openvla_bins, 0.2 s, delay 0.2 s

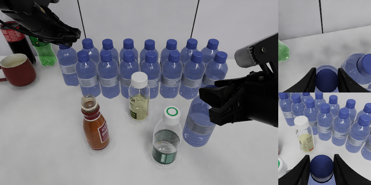R 133 -4 341, -43 -18 89, 88 -33 35, 29. L -221 -152 560, 12 12 98, 98 14 -14, 29. Camera 440, 1 -72 -70

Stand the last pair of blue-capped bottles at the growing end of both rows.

128 129 129 127 128 128 26 128 130 130 127 128 128 27
